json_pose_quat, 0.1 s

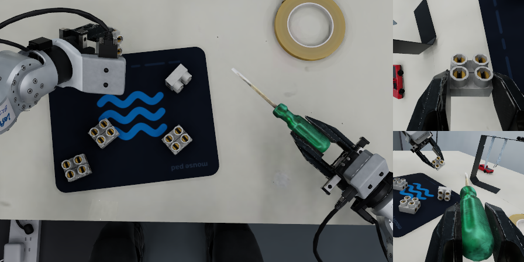R 228 -168 118, 68 74 -3, 73 -67 15, 23. L 363 107 77, 50 -49 -71, -78 10 -61, 36. Camera 143 4 728, 14 -4 -99, -1 -100 4
{"right": {"position": [0.228, -0.168, 0.118], "rotation": [0.229, -0.633, -0.338, -0.658], "gripper": 0.023}, "left": {"position": [0.363, 0.107, 0.077], "rotation": [0.055, -0.555, 0.741, -0.374], "gripper": 0.036}}

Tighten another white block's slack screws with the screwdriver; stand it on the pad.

{"right": {"position": [0.223, -0.214, 0.122], "rotation": [0.218, -0.638, -0.331, -0.660], "gripper": 0.000}, "left": {"position": [0.359, 0.096, 0.073], "rotation": [-0.009, -0.578, 0.719, -0.385], "gripper": 0.000}}
